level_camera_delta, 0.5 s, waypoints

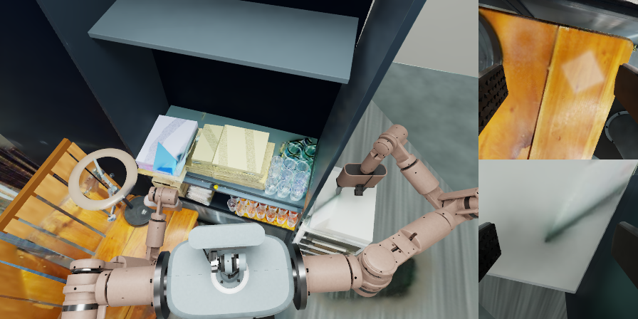R 445 1090 502, -2 100 -1, -100 -2 0, 82. L -345 1348 531, -2 98 20, 100 4 -6, 82. Camera 1483, 0 86 52, 100 0 0

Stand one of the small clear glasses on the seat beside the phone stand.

R500500500500500500500 L656545527539542489500
